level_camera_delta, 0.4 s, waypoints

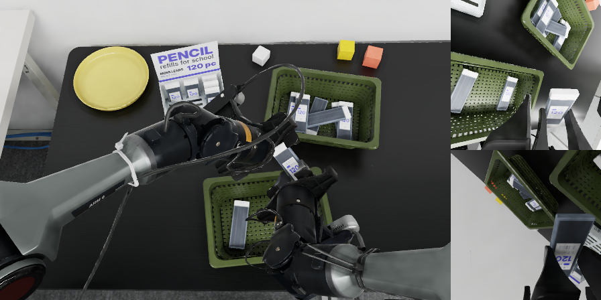R 97 663 258, 12 58 80, -75 58 -31, 31. L 58 632 289, 50 82 27, 76 -57 32, 75. Camera 847, -3 91 42, 100 4 0

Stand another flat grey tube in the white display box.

R500500500500500500490 L502504502500500500472
